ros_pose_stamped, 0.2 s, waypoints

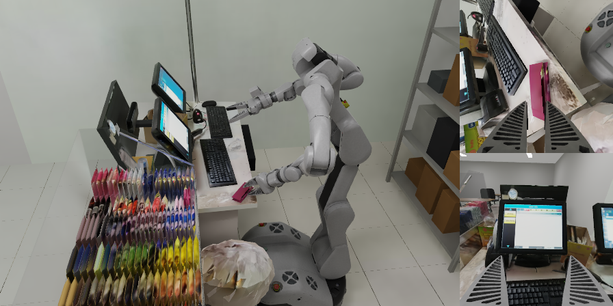R 335 -263 296, 93 0 -37, 1 -100 3, 119. L 277 93 65, 55 -49 -67, -50 45 -74, 34. Camera 526 1632 1351, -8 -82 -56, -99 10 0
right_pose: {position: {x: 0.3352, y: -0.2628, z: 0.2957}, orientation: {x: 0.829, y: 0.010, z: 0.560, w: 0.009}}
right_gripper: {position: 0.1188}
left_pose: {position: {x: 0.2774, y: 0.0926, z: 0.0655}, orientation: {x: -0.374, y: 0.835, z: -0.368, w: 0.165}}
left_gripper: {position: 0.0339}

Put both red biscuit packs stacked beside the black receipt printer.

left_pose: {position: {x: 0.2782, y: 0.0896, z: 0.0683}, orientation: {x: -0.374, y: 0.834, z: -0.371, w: 0.166}}
left_gripper: {position: 0.0358}
